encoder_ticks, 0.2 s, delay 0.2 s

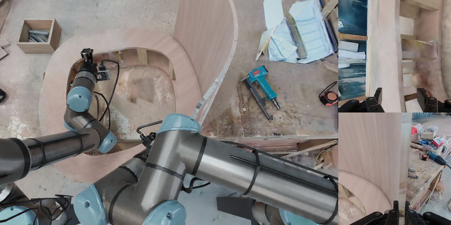R joints 158 -83 84 -61 -136 -51, 219 -68 380, 52 -60 -61, -75 -67 1, 10. L joints 48 -66 126 -201 -50 -118, 645 280 172, 87 8 -48, -48 -5 -88, 61. Camera 80 -16 999, 34 -3 -94, -3 -100 2
3843,1108,3001,1358,506,1465,10,2595,1302,3477,-239,1481,710,61

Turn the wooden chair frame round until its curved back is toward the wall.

3840,1109,2989,1361,502,1454,0,2595,1302,3477,-239,1481,710,61
